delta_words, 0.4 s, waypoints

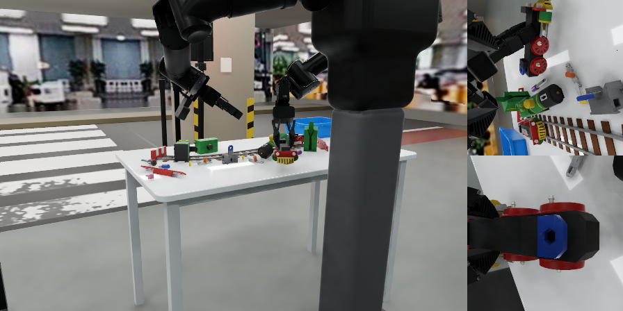R 187 266 1246, -1 87 -50, 100 0 -4, 36. L 8 148 1277, 73 56 40, -38 -15 91, 67. Camera 344, 0 23 97, 100 0 0

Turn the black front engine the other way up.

R left 1 down 14 away 1 tipaway 0 close 36 L right 0 tipaway 0 close 1
